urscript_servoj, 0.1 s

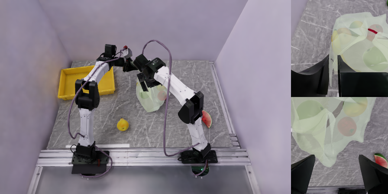R joints 41 123 130 -79 22 18, 365 -54 194, 45 -10 -89, 29 -92 25, 82. L joints -11 134 118 -23 68 39, 525 56 182, 12 -96 -24, -99 -12 -3, 13. Camera -177 8 952, 52 -1 -85, -1 -100 1
servoj([0.7126, 2.1502, 2.2633, -1.3799, 0.3786, 0.3066]) # right
rq_move(13) # right
servoj([-0.1914, 2.3346, 2.0557, -0.3968, 1.1815, 0.6729]) # left
rq_move(217) # left

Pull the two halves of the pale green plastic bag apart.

servoj([-0.1691, 2.2958, 1.9670, -0.3874, 1.1691, 0.6839]) # left
rq_move(239) # left
